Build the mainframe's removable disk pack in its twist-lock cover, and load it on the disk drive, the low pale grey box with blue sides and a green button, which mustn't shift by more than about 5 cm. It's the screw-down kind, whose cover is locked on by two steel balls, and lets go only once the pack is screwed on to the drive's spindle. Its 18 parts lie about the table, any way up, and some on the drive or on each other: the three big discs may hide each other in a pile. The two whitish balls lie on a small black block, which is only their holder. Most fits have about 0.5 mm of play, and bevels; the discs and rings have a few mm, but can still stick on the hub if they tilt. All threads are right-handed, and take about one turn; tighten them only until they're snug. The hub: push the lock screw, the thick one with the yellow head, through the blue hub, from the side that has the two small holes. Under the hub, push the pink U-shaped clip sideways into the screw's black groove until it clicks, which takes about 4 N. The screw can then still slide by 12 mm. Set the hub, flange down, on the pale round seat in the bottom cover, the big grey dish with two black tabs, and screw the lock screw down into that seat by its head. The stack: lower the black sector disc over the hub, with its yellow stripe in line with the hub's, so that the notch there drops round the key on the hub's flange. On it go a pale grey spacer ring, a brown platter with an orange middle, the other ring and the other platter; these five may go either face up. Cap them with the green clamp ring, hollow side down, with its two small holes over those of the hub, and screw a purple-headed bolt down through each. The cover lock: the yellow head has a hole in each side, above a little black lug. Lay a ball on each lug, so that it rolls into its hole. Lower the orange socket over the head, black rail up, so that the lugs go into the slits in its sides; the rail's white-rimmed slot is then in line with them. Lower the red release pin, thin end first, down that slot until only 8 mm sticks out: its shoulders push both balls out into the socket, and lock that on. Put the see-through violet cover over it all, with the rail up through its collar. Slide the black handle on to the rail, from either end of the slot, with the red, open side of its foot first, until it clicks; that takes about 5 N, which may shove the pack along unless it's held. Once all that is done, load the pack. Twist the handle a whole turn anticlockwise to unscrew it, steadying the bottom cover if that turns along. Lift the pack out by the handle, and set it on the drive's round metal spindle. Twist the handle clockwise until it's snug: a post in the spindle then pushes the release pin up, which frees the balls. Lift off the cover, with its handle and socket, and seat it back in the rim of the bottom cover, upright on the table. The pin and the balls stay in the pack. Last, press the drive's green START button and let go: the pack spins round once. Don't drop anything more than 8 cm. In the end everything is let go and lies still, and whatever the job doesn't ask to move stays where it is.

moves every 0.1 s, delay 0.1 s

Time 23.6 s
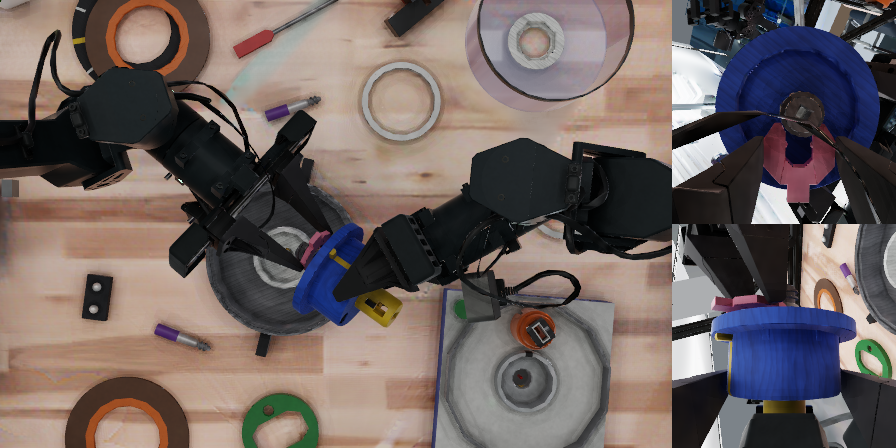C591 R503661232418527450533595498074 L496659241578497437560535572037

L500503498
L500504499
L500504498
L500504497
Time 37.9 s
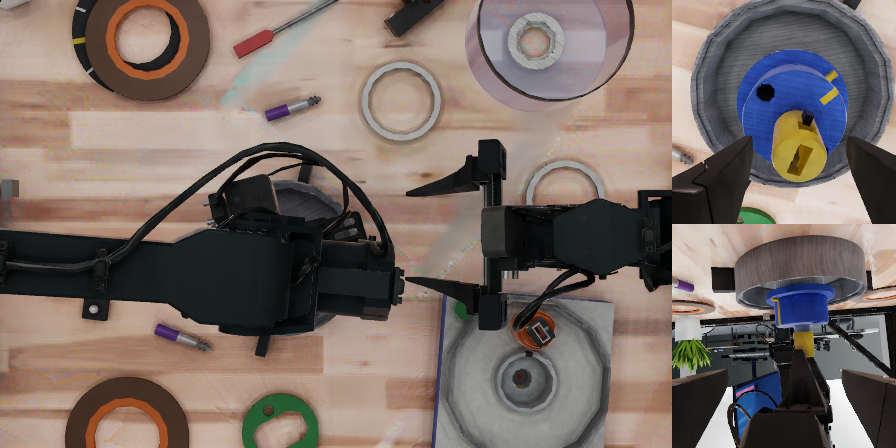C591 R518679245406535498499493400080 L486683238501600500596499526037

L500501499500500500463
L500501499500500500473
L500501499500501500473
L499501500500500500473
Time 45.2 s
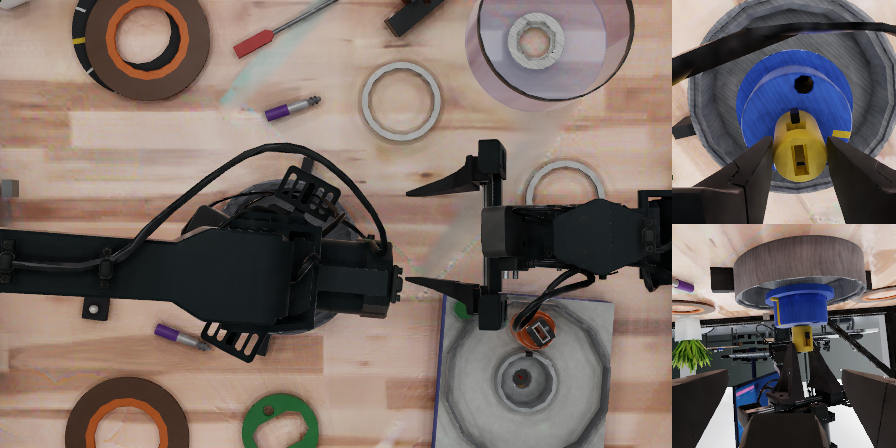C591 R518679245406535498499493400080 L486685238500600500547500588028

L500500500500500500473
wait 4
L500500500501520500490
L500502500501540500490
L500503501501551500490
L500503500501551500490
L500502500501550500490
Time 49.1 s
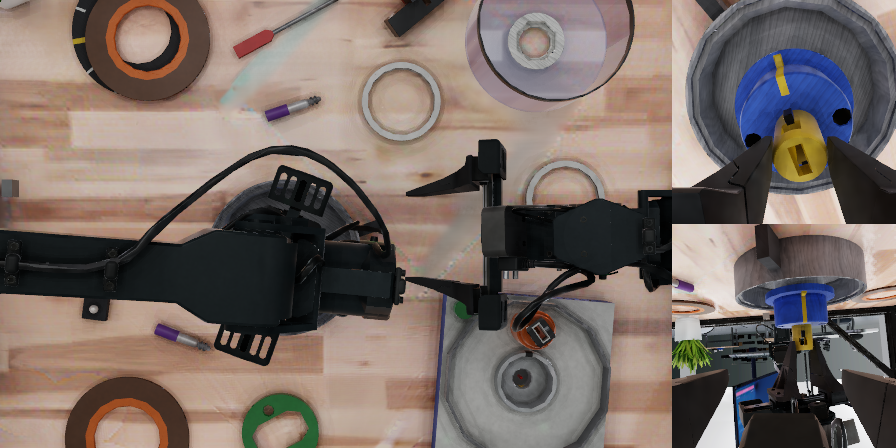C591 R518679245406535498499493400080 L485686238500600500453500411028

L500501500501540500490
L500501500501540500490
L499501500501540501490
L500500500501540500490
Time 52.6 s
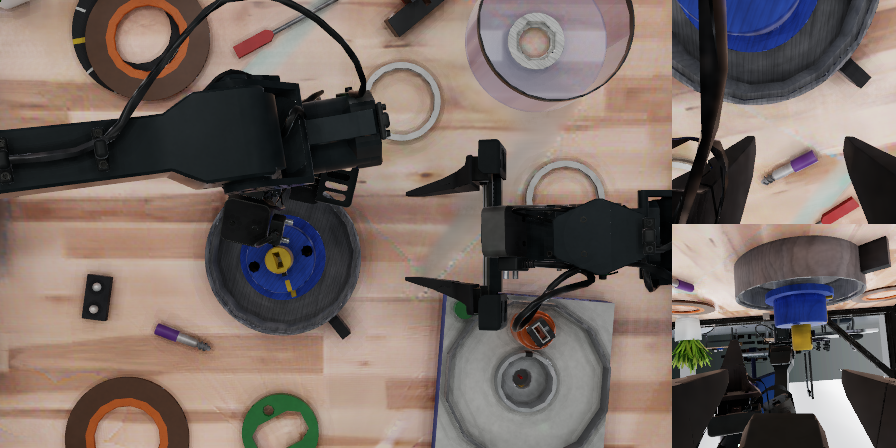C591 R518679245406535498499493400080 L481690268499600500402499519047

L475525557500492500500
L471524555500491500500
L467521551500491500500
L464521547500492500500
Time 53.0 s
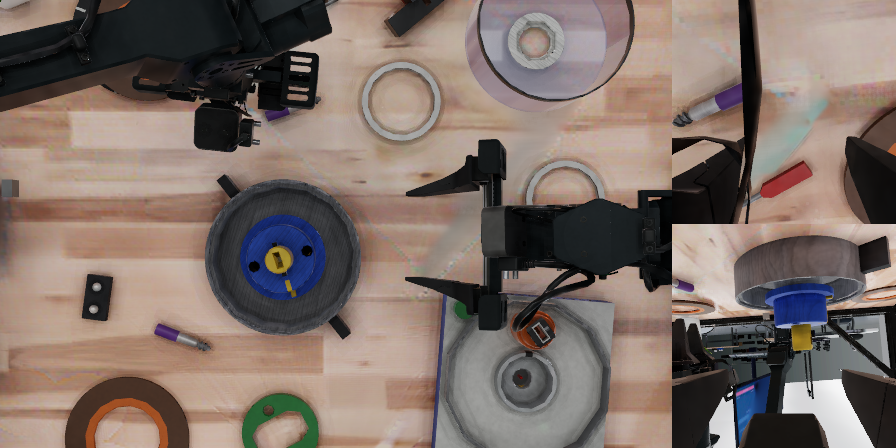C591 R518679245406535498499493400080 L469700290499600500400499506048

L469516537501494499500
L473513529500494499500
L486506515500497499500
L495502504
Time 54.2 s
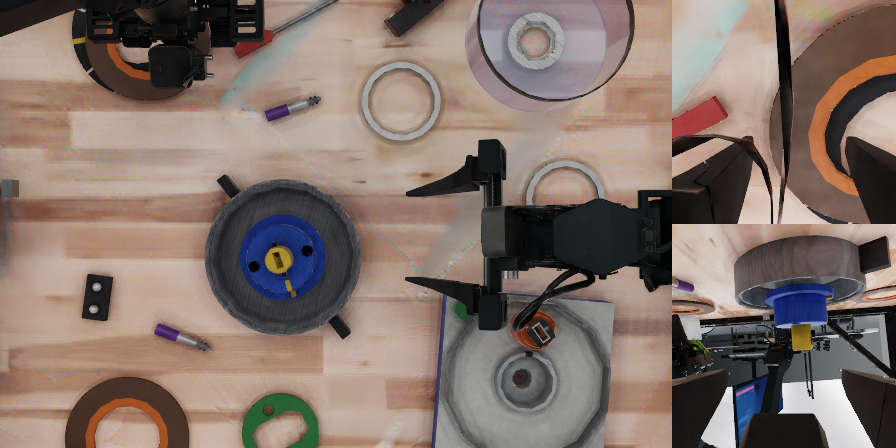C591 R518679245406535498499493400080 L459705302501600500400501499048

L500506500
L501505500
L500506500
L500505500
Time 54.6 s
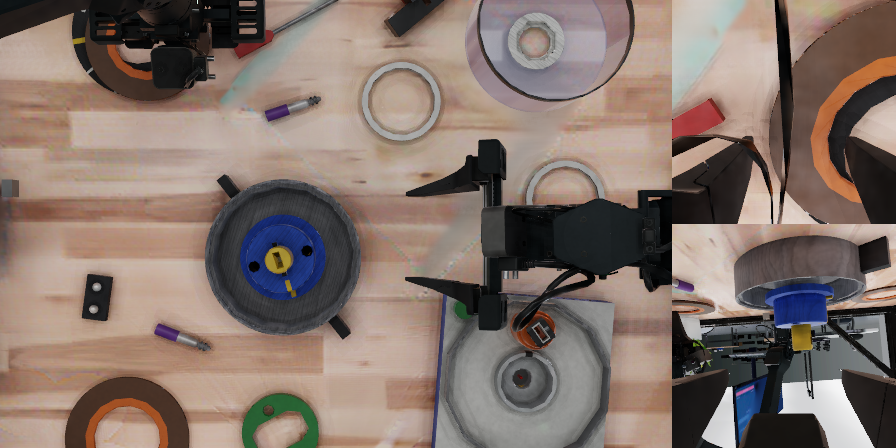C591 R518679245406535498499493400080 L459707302501600500400501499048

L500506500
L500505501
L500504500
L501504500
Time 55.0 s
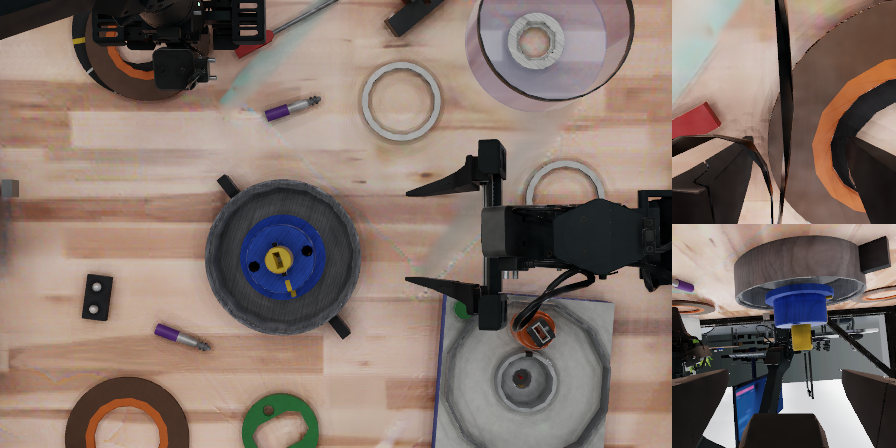C591 R518679245406535498499493400080 L459709302500600500400500499048

L501504501
L500504500501500501500
L500500500500500500500
L500500500
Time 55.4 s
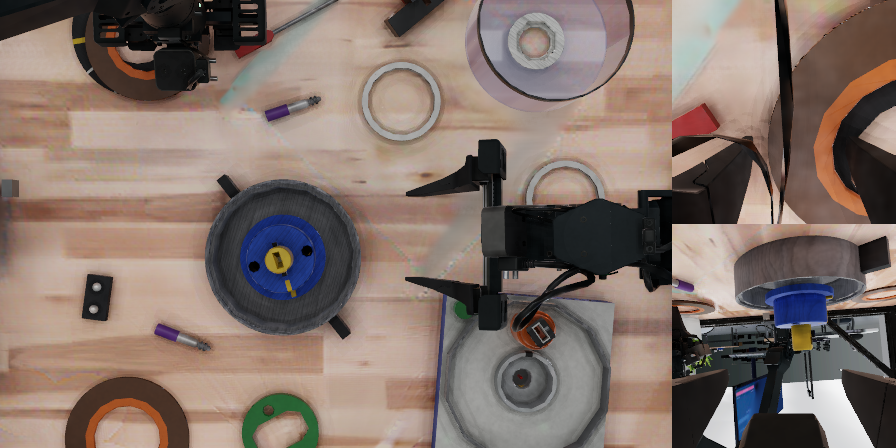C591 R518679245406535498499493400080 L459710302500600501400500499049

hold
hold
L500500500501500500460
L500500500501500500460
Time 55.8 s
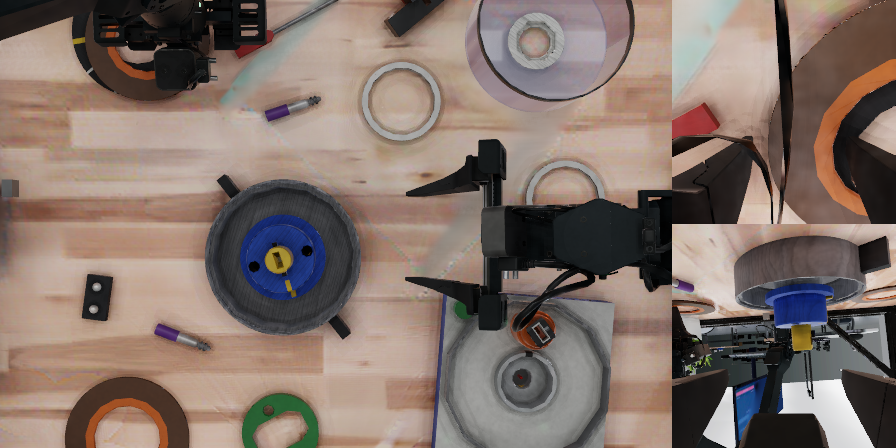C591 R518679245406535498499493400080 L459710302500600501400500499037

L500500500500500500463
L501500500500500500466
L501501500500500500466
L501500500500500500466
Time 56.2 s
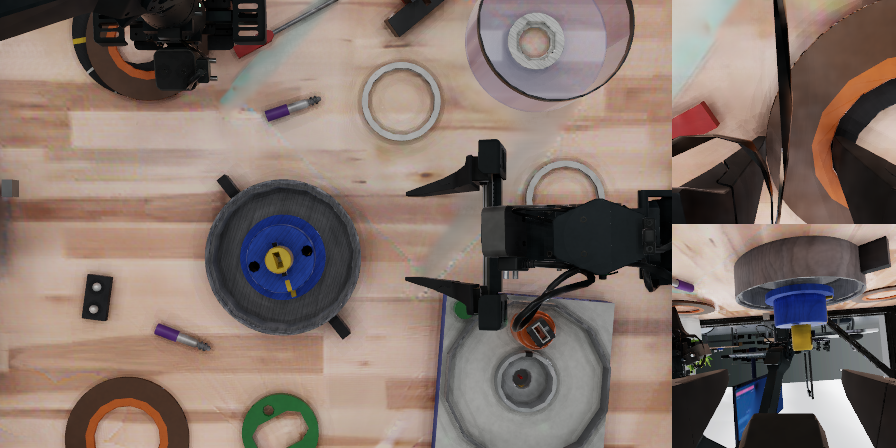C591 R518679245406535498499493400080 L459710302500600501400500499035

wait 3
L500491500
L499482500
L500472494500499500490
L500467488500497499490
L499486465500492499490
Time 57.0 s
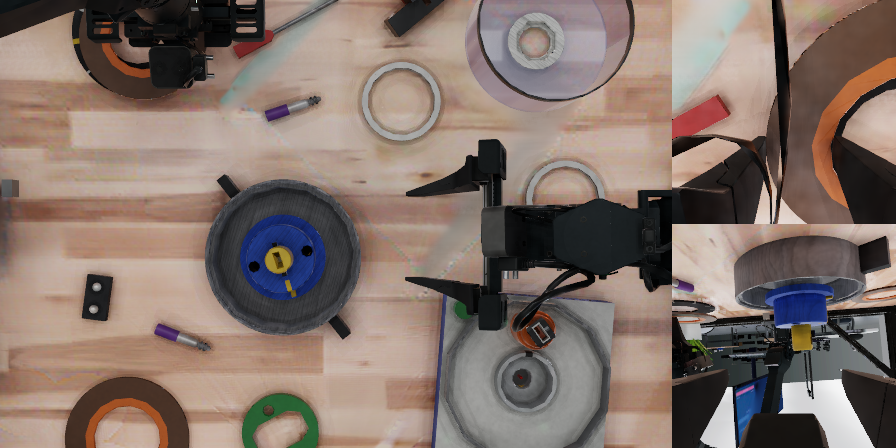C591 R518679245406535498499493400080 L459701300500600501400500498035

L499509445499487500490
L492511433499484500490
L486499433500482500490
L481499442500483500490
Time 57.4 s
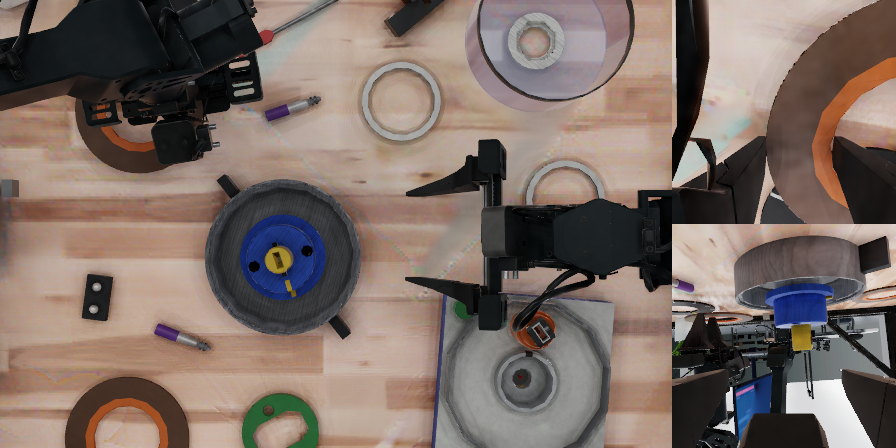C591 R518679245406535498499493400080 L457702276500600500403501477035

L480505452499486500490
L489517475500492500490
L497525491
L500518500
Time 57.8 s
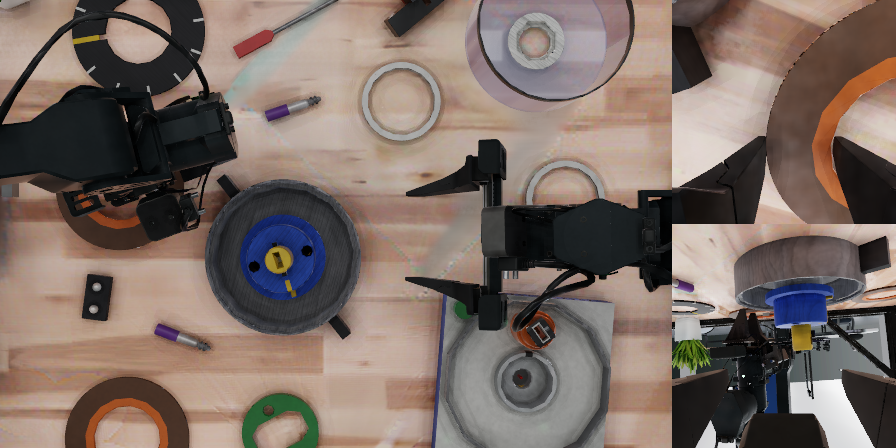C591 R518679245406535498499493400080 L452708263500600500406500465035

L499506500
hold
hold
hold
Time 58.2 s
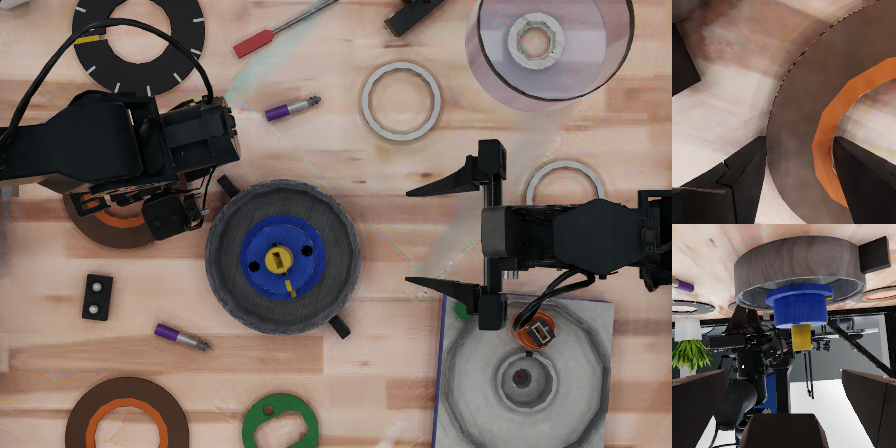C591 R518679245406535498499493400080 L451709263499600501406500465035

hold
L501500501
L501502501
L500504501500500499490
L500504501
L500504500
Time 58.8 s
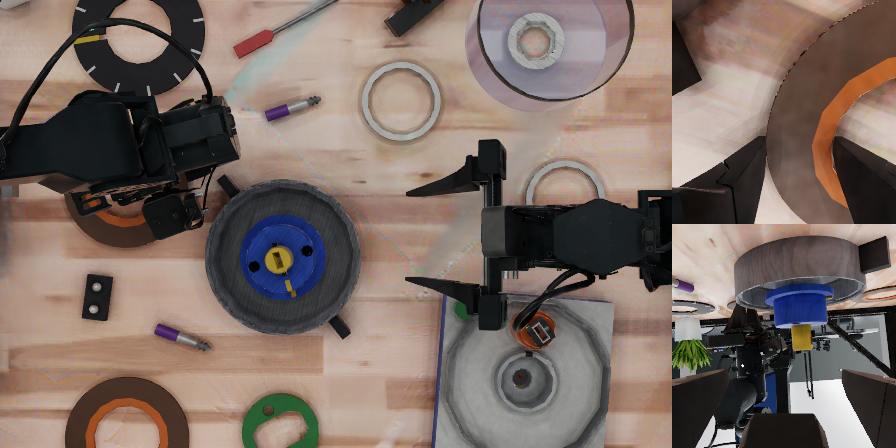C591 R518679245406535498499493400080 L452710264500600501406501465035

L501504500
L500503500
L500500500
hold
L501499500
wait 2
L500500500500500499514
L500500500500500499514
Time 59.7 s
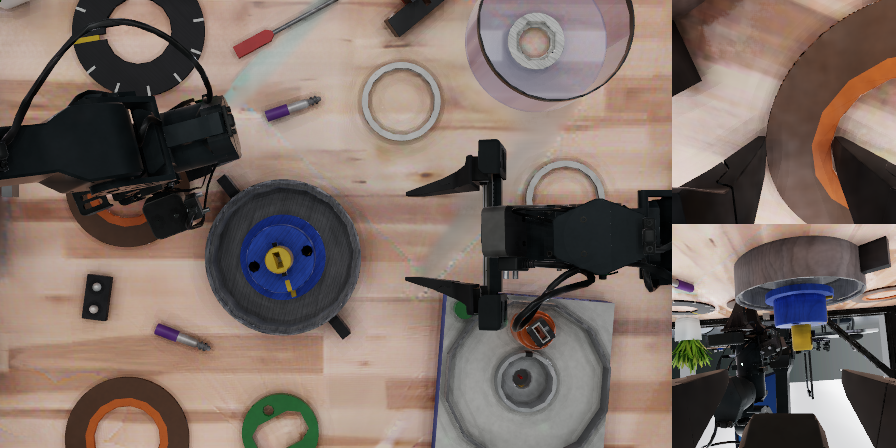C591 R518679245406535498499493400080 L452711264501600501406501465035

L500500500500500500512
hold
hold
hold
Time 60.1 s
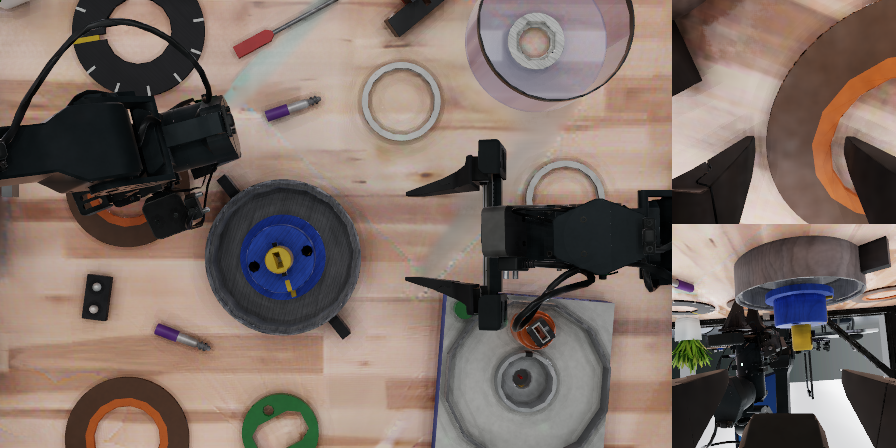C591 R518679245406535498499493400080 L452711264501600501406501465047

hold
L499491500
L500481500
L500474500
L500472500
L506478516500502500500
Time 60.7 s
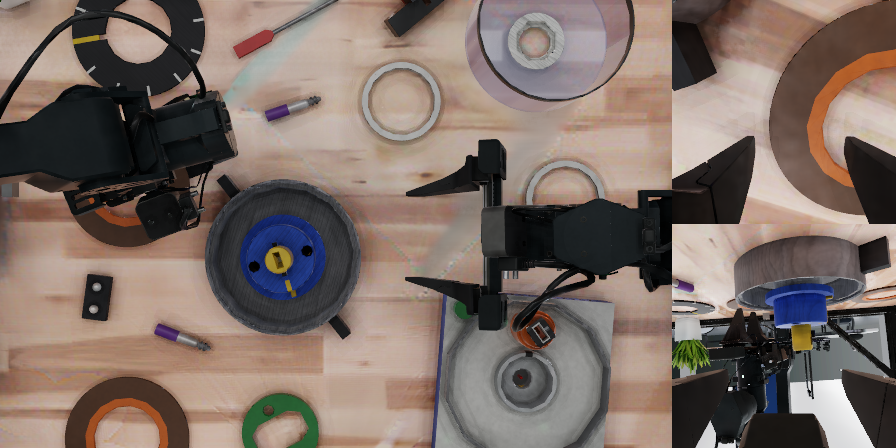C591 R518679245406535498499493400080 L452702264501600501406501465047

L511485532500505500500
L514501552501507501507
L515513563501508501507
L508516568500508501506
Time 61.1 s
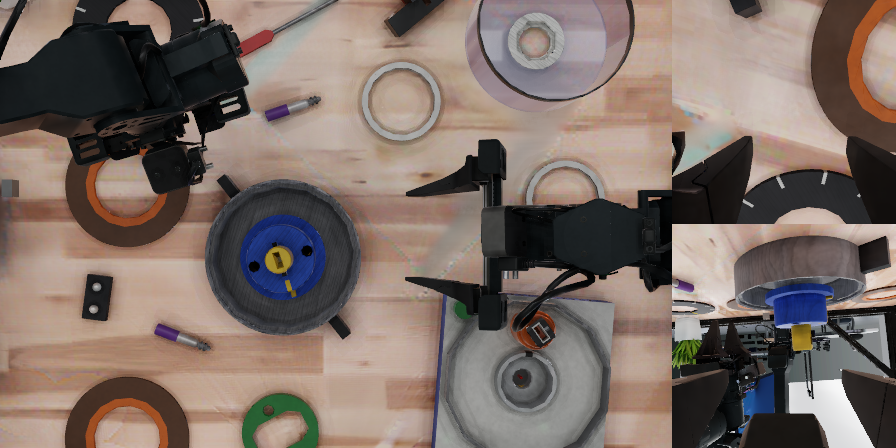C591 R518679245406535498499493400080 L457701282500600501404500473053

L503512568500508500500
L497509556501507500500
L495507544501506500500
L497503523
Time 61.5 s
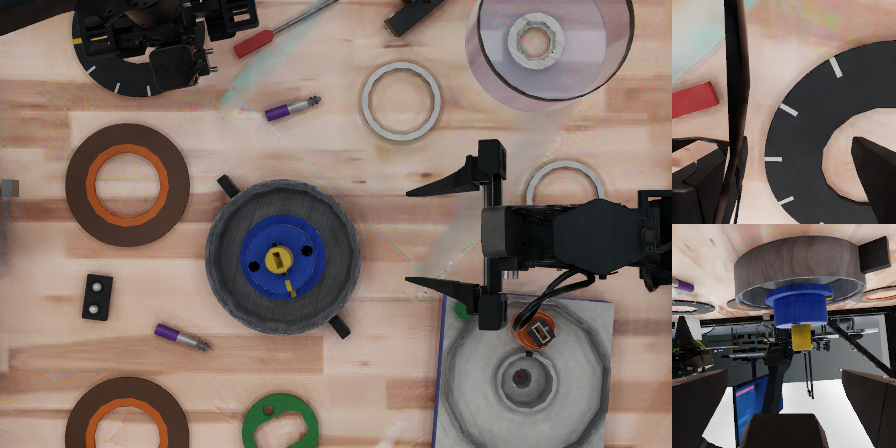C591 R518679245406535498499493400080 L456705304501600501402501482055

L499501509
hold
hold
hold
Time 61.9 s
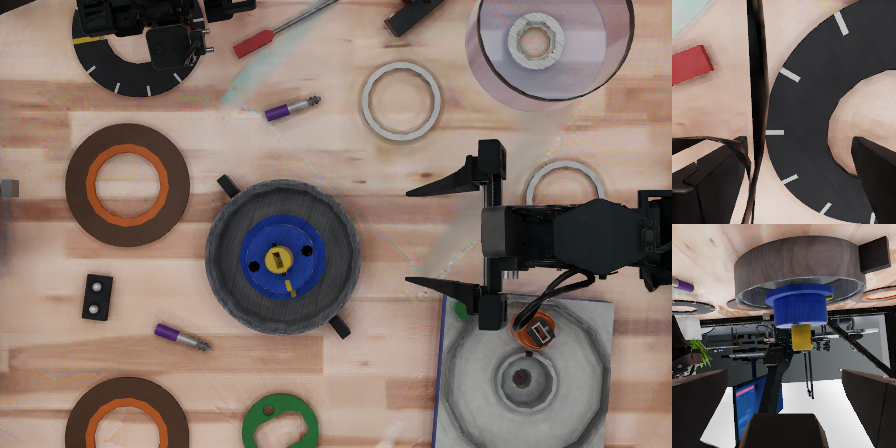C591 R518679245406535498499493400080 L456706307501600501401501483055

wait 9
L500502499
L500504499
L500506500
L500506500
L500505500
L500505500499499500500
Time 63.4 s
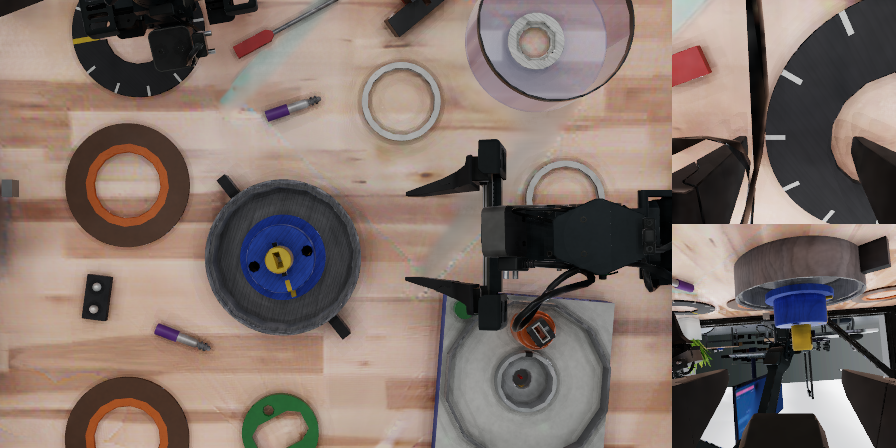C591 R518679245406535498499493400080 L456708306501600501401501483055

L500506500
L500505500
L500505500
L500505500
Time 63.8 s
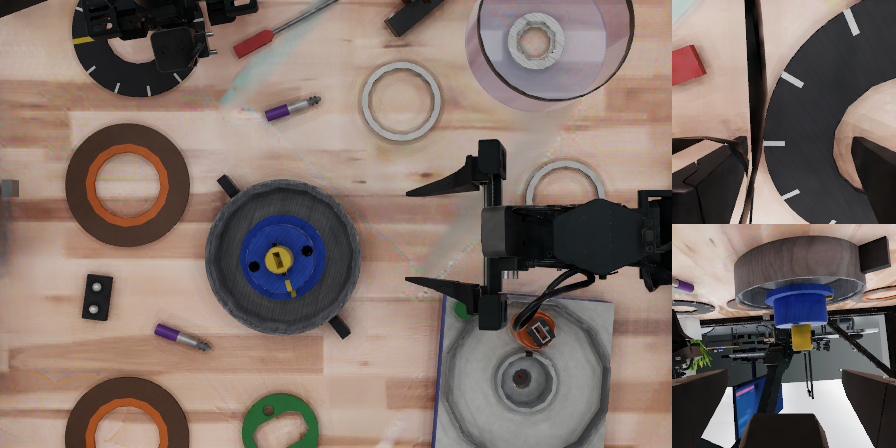C591 R518679245406535498499493400080 L456709306500600500402500482055

L500505500
L500504500
L500504500
L500504500
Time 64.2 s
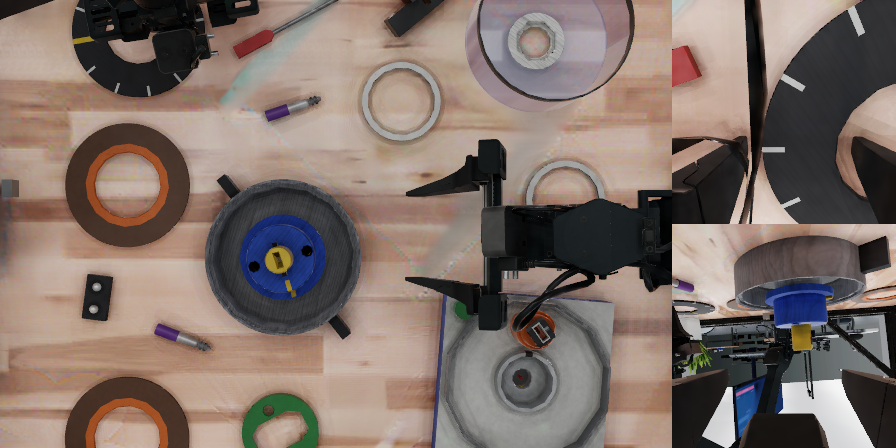C591 R518679245406535498499493400080 L456711307500600500402500482055

L500500500
hold
hold
hold
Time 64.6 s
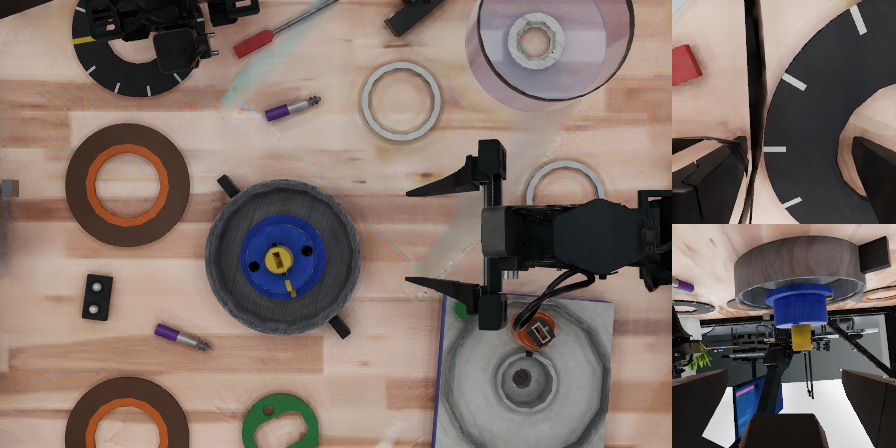C591 R518679245406535498499493400080 L456711307500600500402500482055

L500501500500500500460
L500501500500500500460
L500500500500500500460
L500500500500500500461
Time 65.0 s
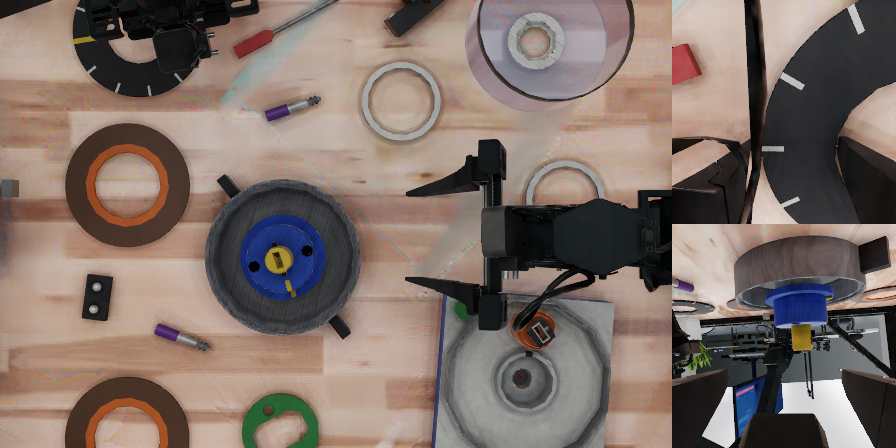C591 R518679245406535498499493400080 L456711307500600500402500482040

L500500500500500500461
L500500499500500500461
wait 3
L500491500
L499481500
L503467498501497499490
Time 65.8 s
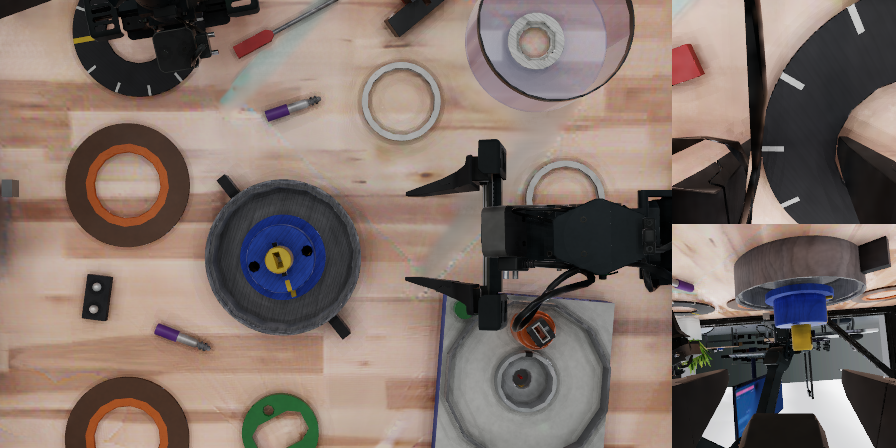C591 R518679245406535498499493400080 L456708307500600500402500482040

L505459495502494498490
L516452481502481494490
L524448469503469491490
L529450457500459489490
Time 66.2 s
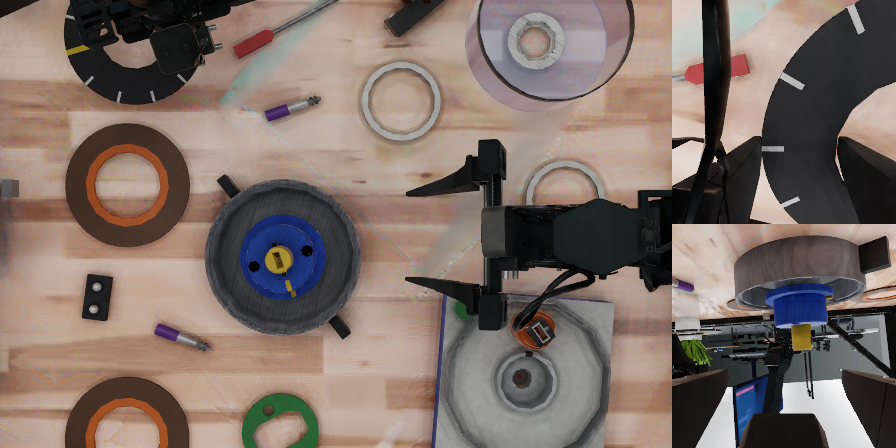C591 R518679245406535498499493400080 L462690300506600504409507459040

L530456452497455489490
L528463446494451491490
L527468442491449493490
L522479437489447499490
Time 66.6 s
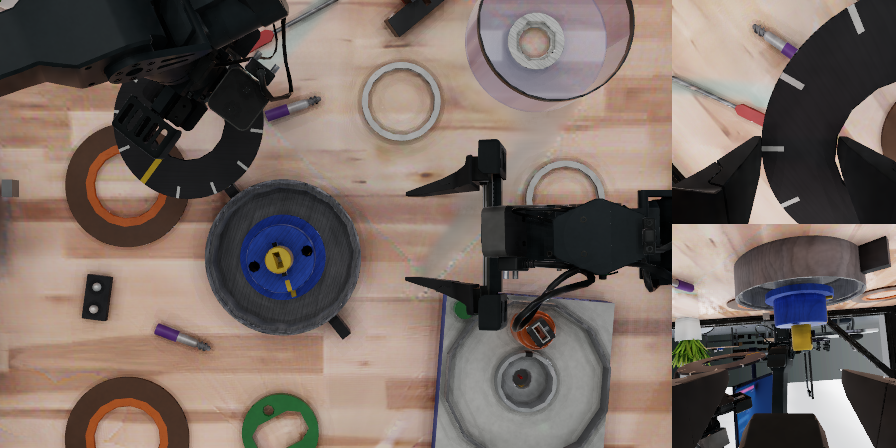C591 R518679245406535498499493400080 L474675278514599505455511412040

L519487435488445504490
L514507441491451509490
L511522447494457510490
L506531471497476507490
